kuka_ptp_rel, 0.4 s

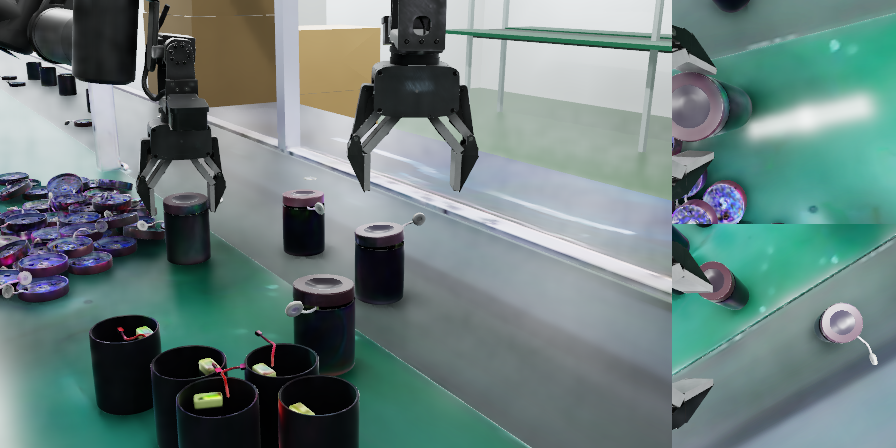R joints -110 -40 115 -94 -62 69 38, 488 -245 175, 0 1 -100, 89 -45 0, 82. L joints -61 42 -87 -123 -25 71 -84, 361 128 74, -2 0 -100, -99 17 2, 74. Camera 83 -858 364, 44 85 -30, 89 -46 0

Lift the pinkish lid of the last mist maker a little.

R: GRIP(82.3)
L: PTP_REL {A1 -6.96, A2 -6.04, A3 2.21, A4 8.58, A5 1.45, A6 7.23, A7 -5.78}
L: GRIP(81.8)
